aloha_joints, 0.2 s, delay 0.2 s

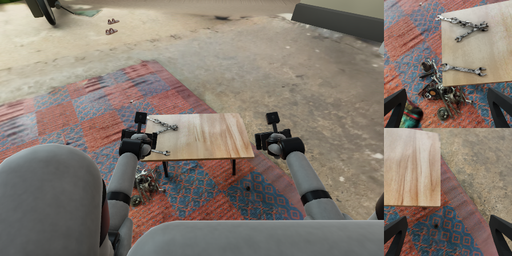R joints 5 13 -1 -97 0 40 0, 598 -269 556, 75 -11 -65, 2 -98 19, 89. L joints 5 13 0 -98 1 39 1, 599 277 561, 76 13 -63, 0 -98 -19, 89. Torso joints 440. Base. Camera 64 60 1171, 69 0 -72, 0 -100 0
[0.092, 0.233, 0.008, -1.704, 0.011, 0.681, 0.013, 0.99, 0.082, 0.233, -0.010, -1.694, 0.002, 0.703, 0.001, 0.99, 0.440, 0.000, 0.000, 0.000]

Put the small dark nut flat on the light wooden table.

[0.092, 0.233, 0.008, -1.704, 0.011, 0.681, 0.013, 0.99, 0.082, 0.233, -0.010, -1.694, 0.002, 0.703, 0.001, 0.99, 0.440, 0.020, -0.001, 0.000]
